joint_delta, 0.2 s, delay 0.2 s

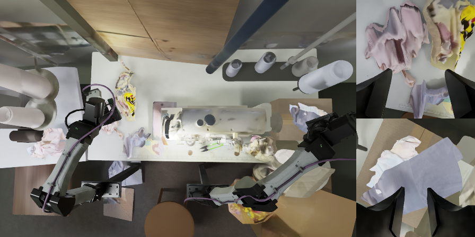R joints -50 121 121 -47 10 9, 329 -701 211, 30 -62 -72, -89 -45 2, 34. L joints -17 99 82 -47 -14 -30, 381 188 137, 47 12 -88, 28 -96 2, 81. Camera 299 -195 1068, 7 7 -100, 1 -100 -7

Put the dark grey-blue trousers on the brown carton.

R506503487455484509501 L498447453484462470501
